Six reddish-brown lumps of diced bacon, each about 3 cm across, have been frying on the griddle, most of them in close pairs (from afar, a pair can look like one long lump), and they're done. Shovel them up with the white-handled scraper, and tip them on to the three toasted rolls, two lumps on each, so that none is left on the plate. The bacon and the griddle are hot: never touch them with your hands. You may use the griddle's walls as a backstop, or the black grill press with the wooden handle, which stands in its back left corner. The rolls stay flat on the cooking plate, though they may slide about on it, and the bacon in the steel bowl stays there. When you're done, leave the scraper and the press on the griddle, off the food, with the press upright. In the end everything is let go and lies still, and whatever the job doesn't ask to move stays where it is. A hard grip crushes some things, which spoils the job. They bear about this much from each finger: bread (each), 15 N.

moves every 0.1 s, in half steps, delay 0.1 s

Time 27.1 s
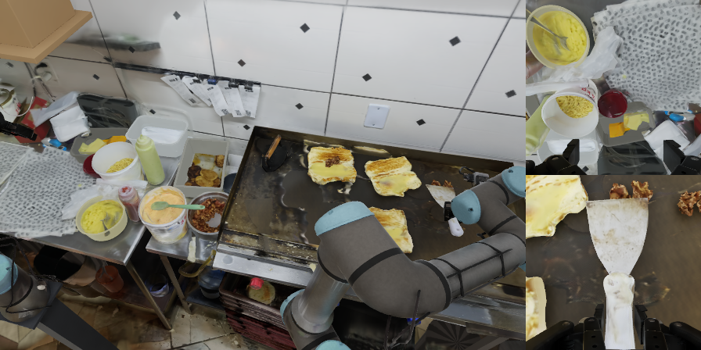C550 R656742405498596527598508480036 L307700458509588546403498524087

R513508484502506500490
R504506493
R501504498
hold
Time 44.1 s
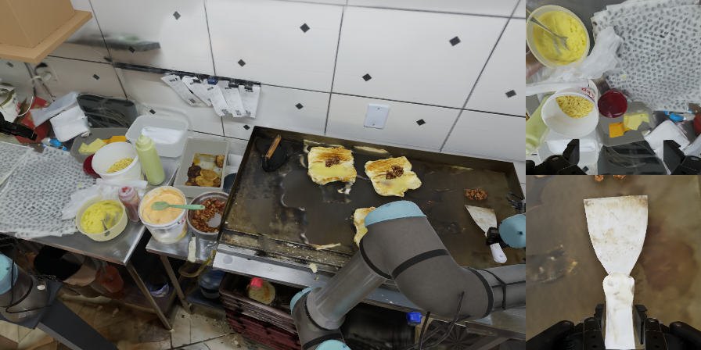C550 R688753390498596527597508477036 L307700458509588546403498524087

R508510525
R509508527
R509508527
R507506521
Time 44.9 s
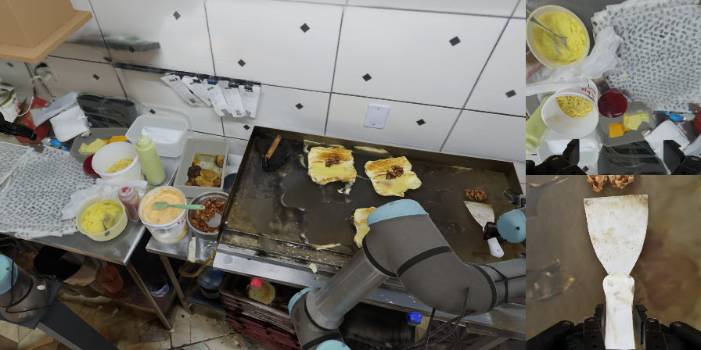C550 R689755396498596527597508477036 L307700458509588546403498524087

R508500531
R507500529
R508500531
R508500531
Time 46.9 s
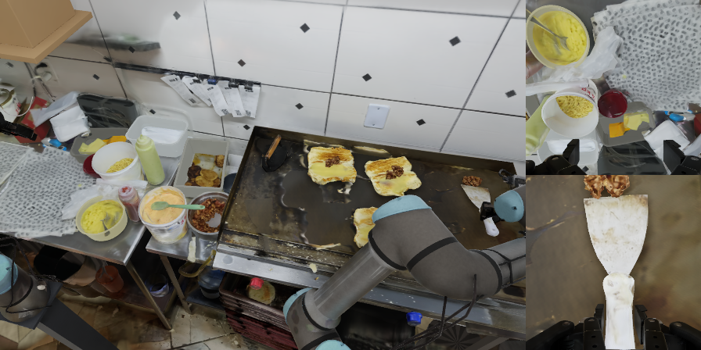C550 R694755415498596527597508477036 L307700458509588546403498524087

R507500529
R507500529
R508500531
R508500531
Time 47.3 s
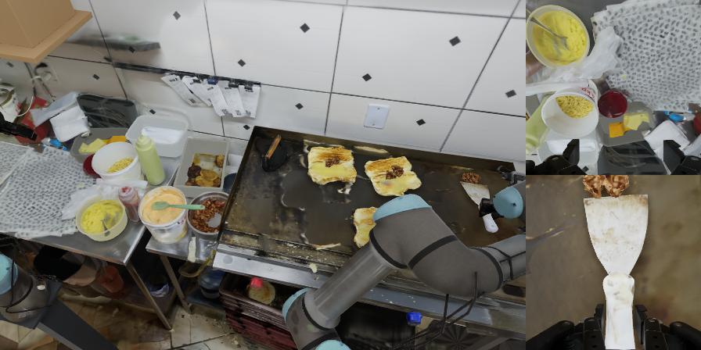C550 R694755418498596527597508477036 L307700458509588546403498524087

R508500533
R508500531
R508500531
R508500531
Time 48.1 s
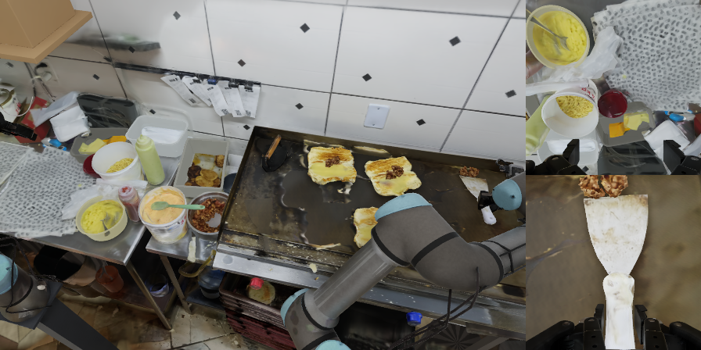C550 R696755426498596527597508477036 L307700458509588546403498524087

R507502529
R508502531
R508502531
R506500533
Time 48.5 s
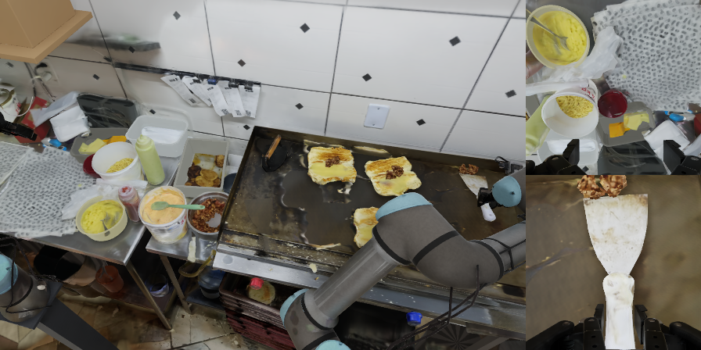C550 R697755429498596527597508477036 L307700458509588546403498524087

R505500536
R505500530
R504500524
R505500521
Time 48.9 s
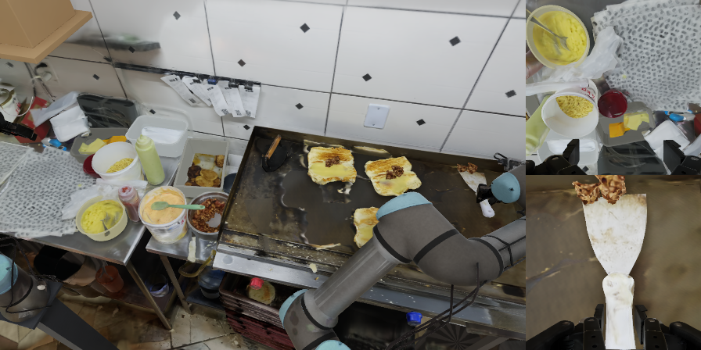C550 R698755433498596527597508477036 L307700458509588546403498524087

R505500519
R504500517
R504500517
R500500500
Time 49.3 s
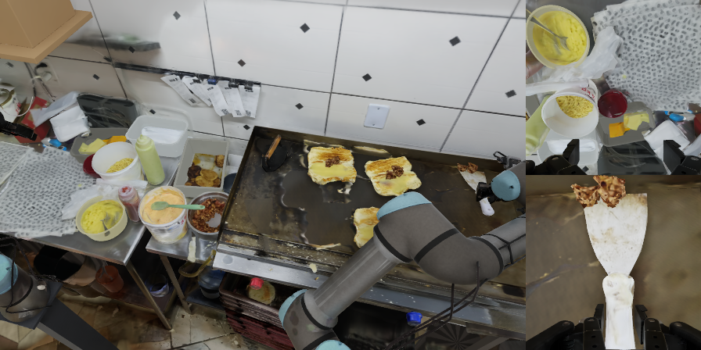C550 R698755435498596526597508477036 L307700458509588546403498524087

R500500500500500500490
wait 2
R499498496506500500490
R499498494515500500490
R500494492523500500490
R500490492531500498490
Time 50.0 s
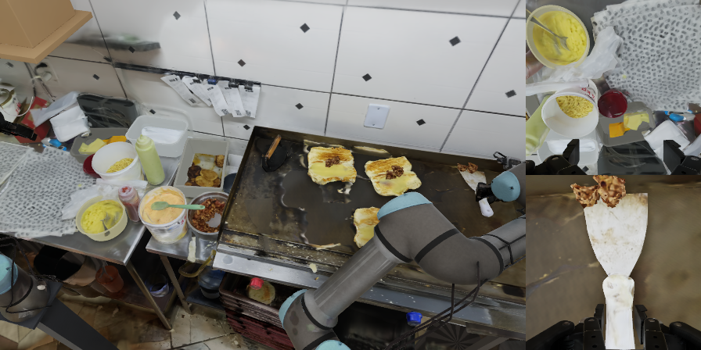C550 R698756435497596528597509477036 L307700458509588546403498524087

R499484490535500499490
R499478488537500499490
R498468482531500498490
R496458476526500497490
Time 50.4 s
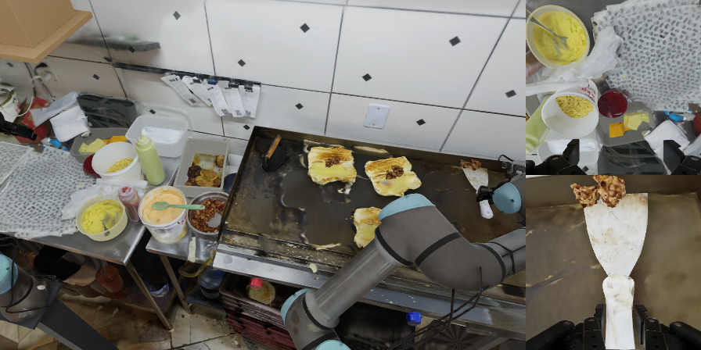C550 R698755434497591541597512478036 L307700458509588546403498524087

R496456474518500498490
R495456472512500499490
R497466480506500499490
R498476486
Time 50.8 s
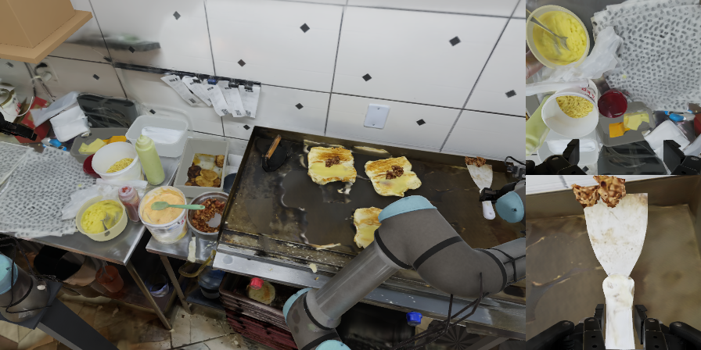C550 R698750431498588548597514480036 L307700458509588546403498524087

R498486490
R499490494
R499494496
R500496498
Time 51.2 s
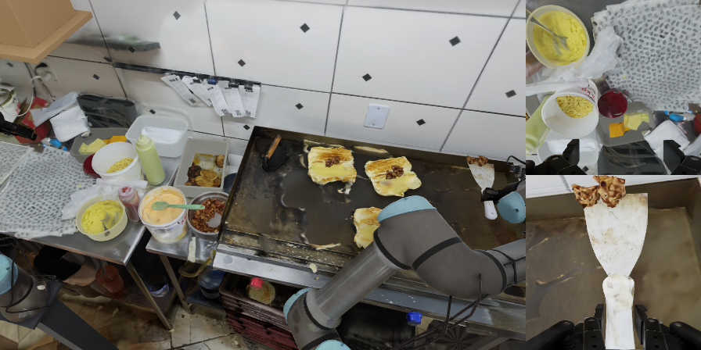C550 R697749430498587549597513480036 L307700458509588546403498524087

hold
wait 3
R496498491
R483490465498496499490
R460480425496490499490
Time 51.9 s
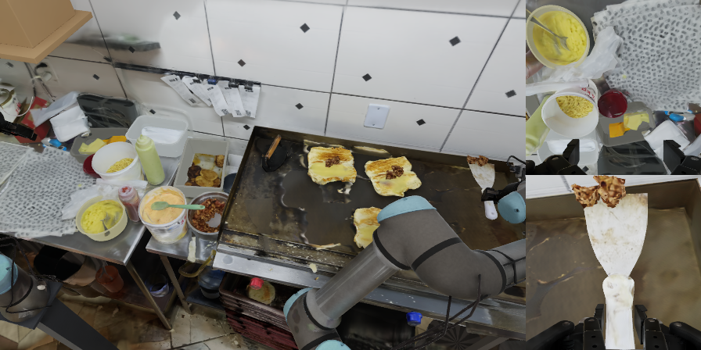C550 R697748429498587549597513480036 L307700458509588546403498524087

R430470379493482498490
R397464336491474496490
R359464303491466496490
R381472340493472496490
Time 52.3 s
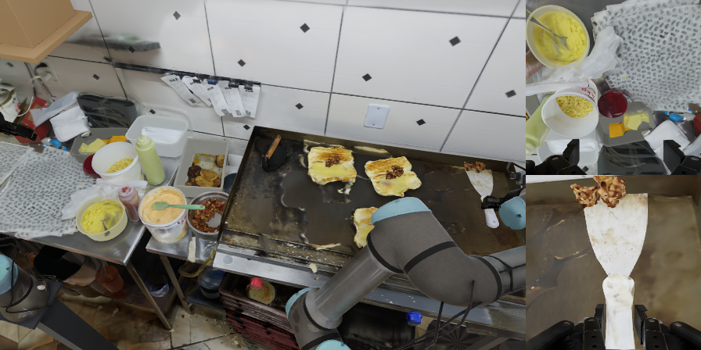C550 R690745417496588547598512486036 L307700458509588546403498524087

R353480327493468498490
R325488322493466498490
R354494357496472499490
R326504350496468499490
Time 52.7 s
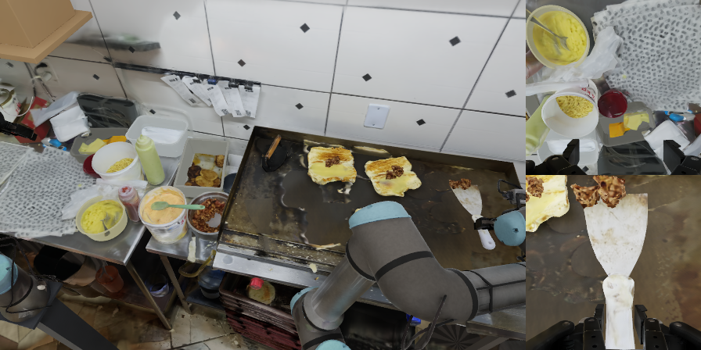C550 R673741396491590543599510499036 L307700458509588546403498524087

R304516352498466500490
R281530351499462502490
R323528386500470502490
R322536399500470502490
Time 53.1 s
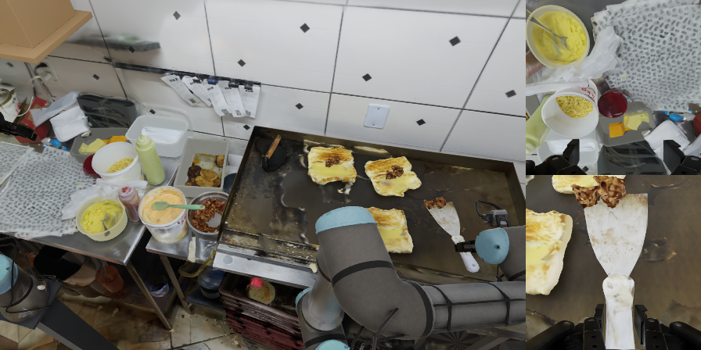C550 R651742378486590541599510512036 L307700458509588546403498524087

R334540414502472501490
R347542427502474501490
R377536445502480501490
R416526463502486501490
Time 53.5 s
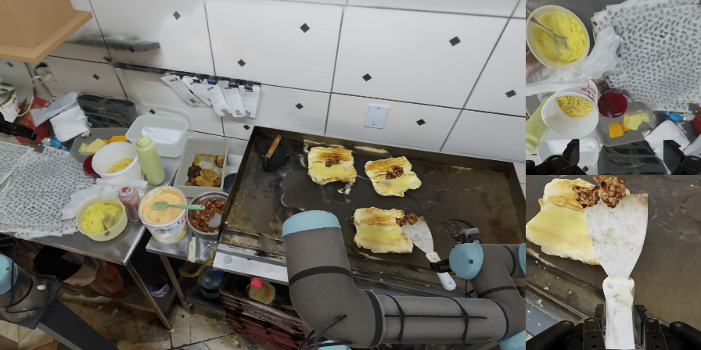C550 R630746367481590539597510524036 L307700458509588546403498524087

R451516479502492501490
R474510488
R488506495
R493504498
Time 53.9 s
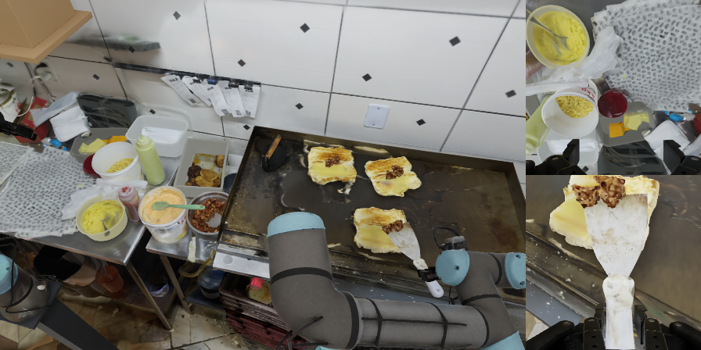C550 R623749363479589539595510528036 L307700458509588546403498524087

hold
hold
hold
hold
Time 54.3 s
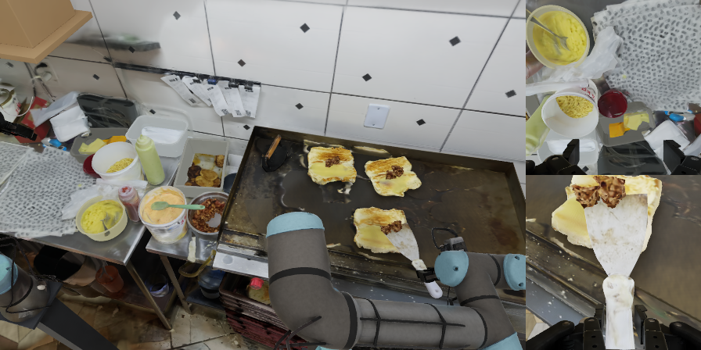C550 R622749363478589539595511529036 L307700458509588546403498524087

hold
R500482502484500496490
R501466504471500491490
R501448504457500486490
R501436506448500482490
R501436510446500481490
R499438513444502481490
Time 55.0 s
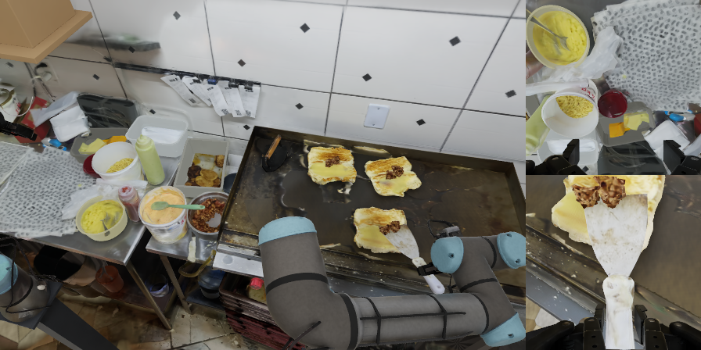C550 R621744363482595525596511527036 L307700458509588546403498524087

R496440517444502481490
R497438519444502481490
R497436519446500481490
R497436519448500482490
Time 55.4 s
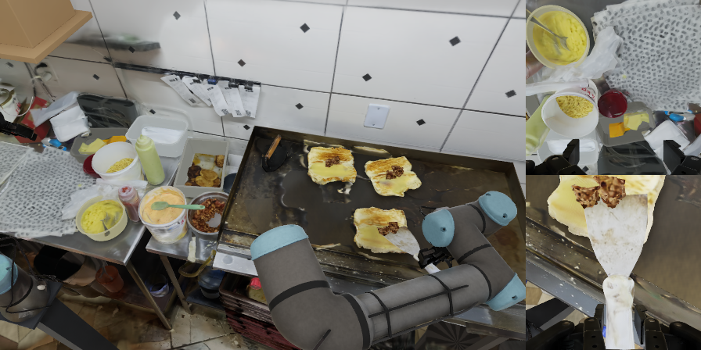C550 R621737365489599502596510524036 L307700458509588546403498524087

R501436510459500484490
R502438501468500487490
R507414486482500492490
R512390472491500496490
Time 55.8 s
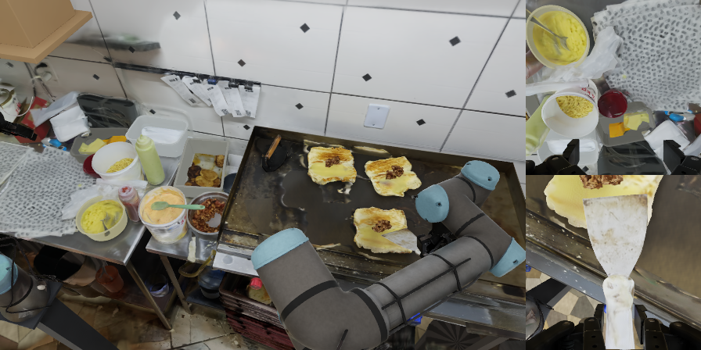C550 R621730366495599484597508523036 L307700458509588546403498524087

R513390468498500499490
R511398468502500501490
R509426477
R504452484
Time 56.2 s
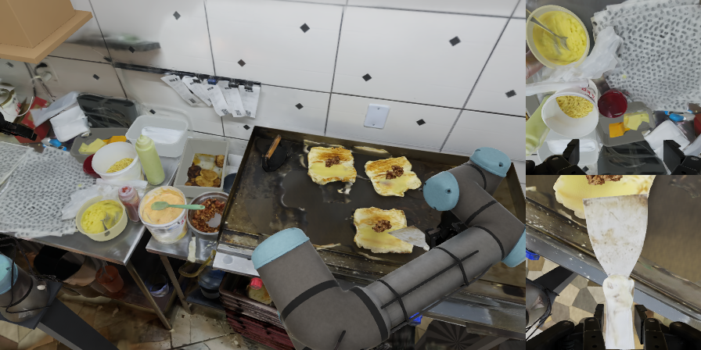C550 R622718363496598481597508522036 L307700458509588546403498524087

R502472493
R501486496
R501492498
R502494500
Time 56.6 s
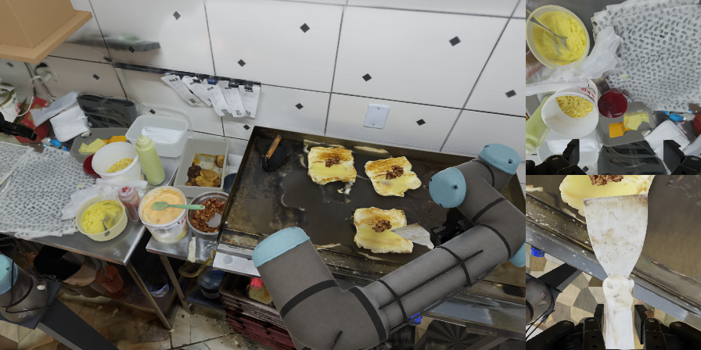C550 R622714362495598482597509522036 L307700458509588546403498524087

R502496500
hold
hold
hold
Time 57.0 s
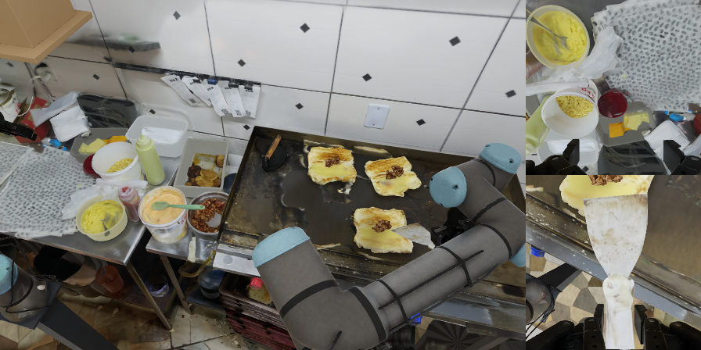C550 R622713362496598482597508523036 L307700458509588546403498524087

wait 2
R511510512504500499490
R543536539513500503490
R588574579524500506490
R640622619539500509490
R680660650550498512490
R651636625544498510490
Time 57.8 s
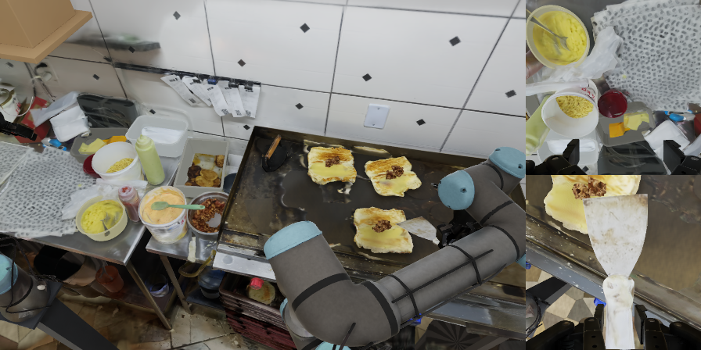C550 R631720370494599492597508523036 L307700458509588546403498524087

R667656631550498508490
R671666628553496505490
R637634599542498504490
R636640596544498503490
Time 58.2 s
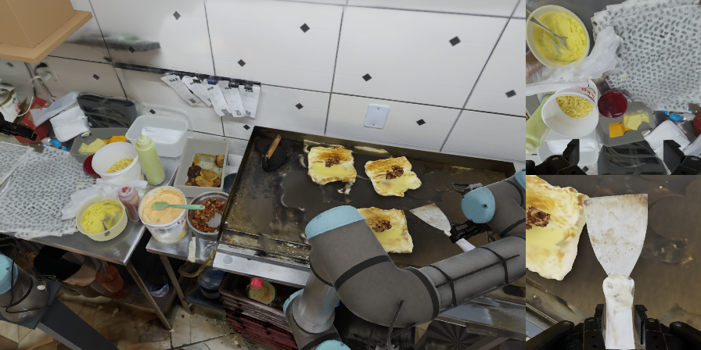C550 R652738386491599512596506526036 L307700458509588546403498524087

R622630581540498502490
R599610564533498502490
R569580544523498500490
R542552527515498500490
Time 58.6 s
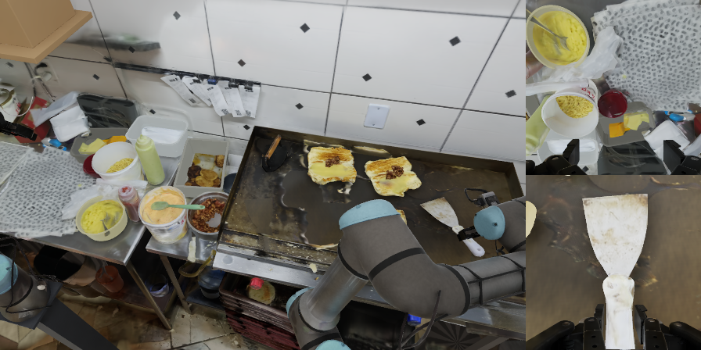C550 R667753396490595528596502527036 L307700458509588546403498524087

R520530514508498500490
R510518506
R503510503
R500508502
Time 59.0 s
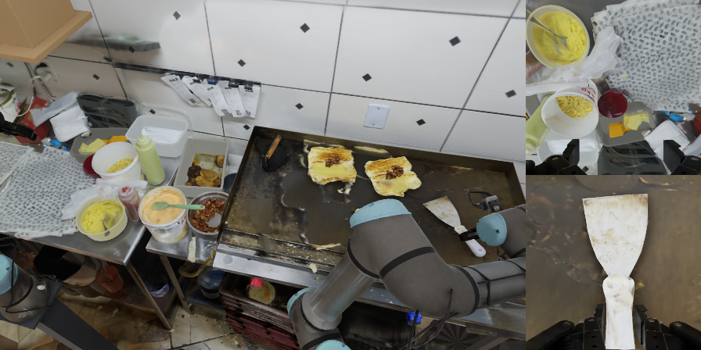C550 R671757399490594533596501528036 L307700458509588546403498524087

R500506500
R500504500
hold
hold
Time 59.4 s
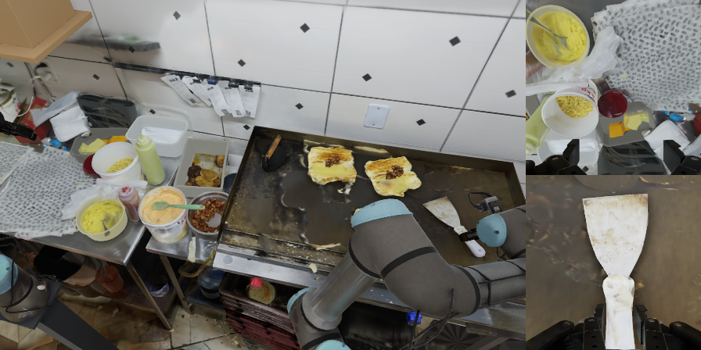C550 R671758399490594533596501528036 L307700458509588546403498524087

hold
hold
R500500498498500500530
R500502498498500500530
R500504498498500500530
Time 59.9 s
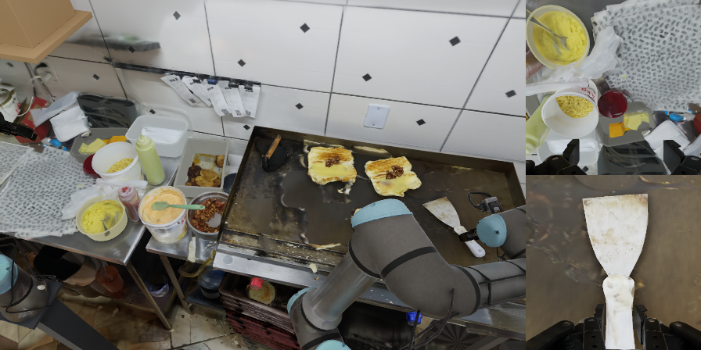C550 R671758399489594533596501528036 L307700458509588546403498524087

R500504500500500500530
R500502502500500500522
R500502502500500500507
R500496502
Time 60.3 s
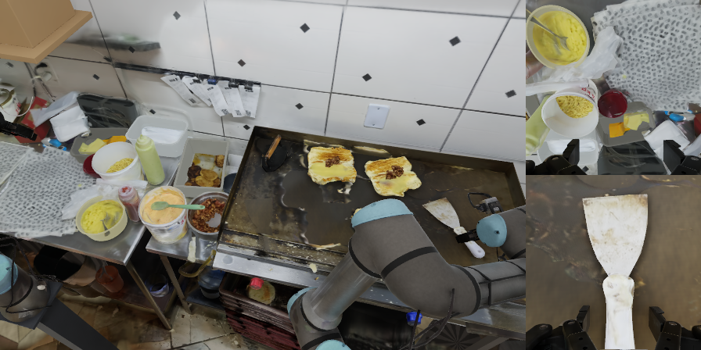C550 R671759398489594532596501528066 L307700458509588546403498524087

R500490502
R500470502
R500450502
R500420502
R500396502
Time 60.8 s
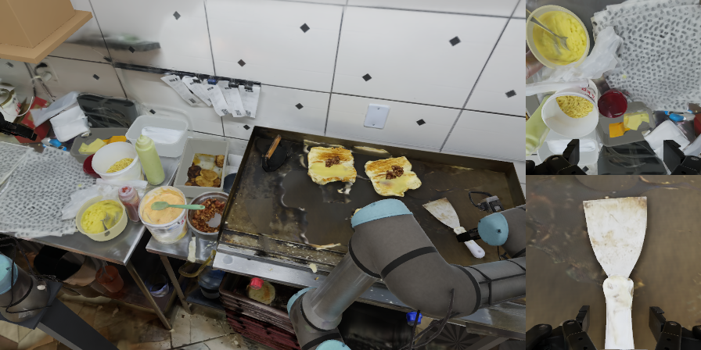C550 R671756399489594532596502528066 L307700458509588546403498524087

R500390500
R498394500
R498420500
R498446500
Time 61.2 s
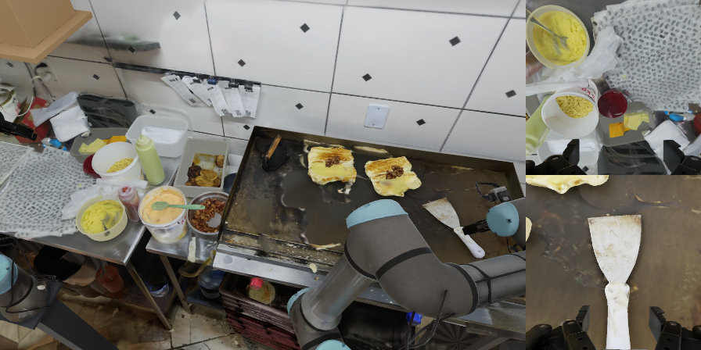C550 R671745399489594532596502528066 L307700458509588546403498524087

R498466500
R500480500
R500490500
hold
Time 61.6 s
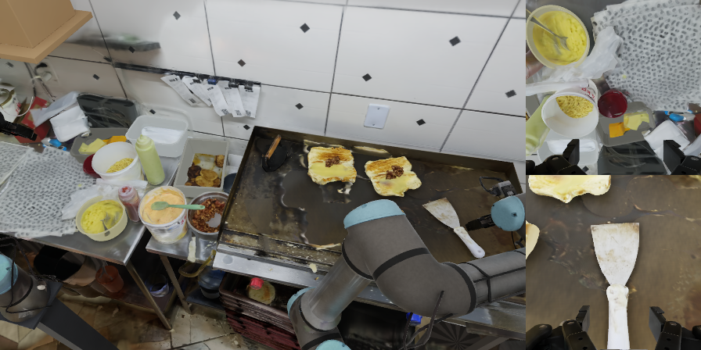C550 R671739399489594532596502528066 L307700458509588546403498524087

hold
R500504500
R500506500
R500506500
R500506500
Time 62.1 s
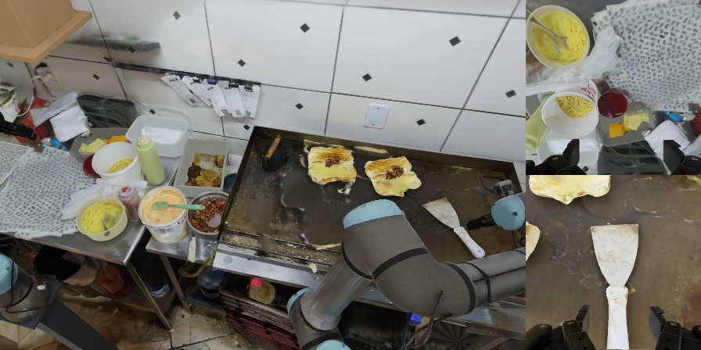C550 R671739399489594533596501528066 L307700458509588546403498524087

R500504500
hold
hold
hold
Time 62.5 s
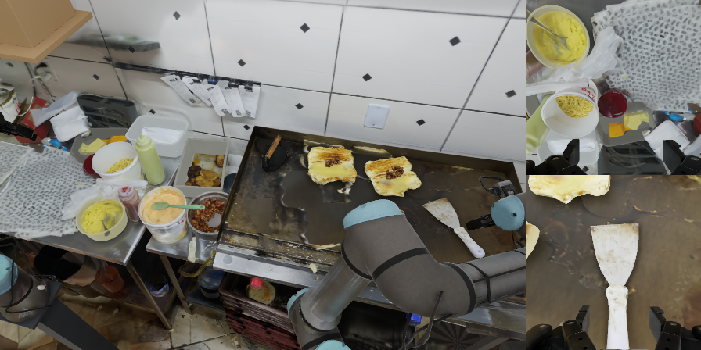C550 R671739399489594533596501528066 L307700458509588546403498524087

hold
hold
hold
hold
